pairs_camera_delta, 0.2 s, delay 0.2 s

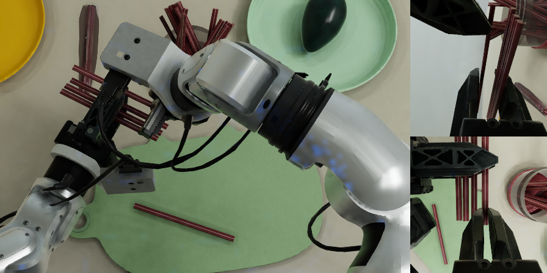R -49 -33 779, -37 13 92, 46 -84 30, 5. L -97 -52 803, 44 -83 33, 1 37 93, 18. Camera 833, -2 -36 -93

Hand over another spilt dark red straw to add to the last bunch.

R: position x=-3 y=+3 z=-1 rotation rx=-0.7 ry=-0.9 rz=+0.2 grip=-5 | L: position x=+0 y=+0 z=+0 grip=+1
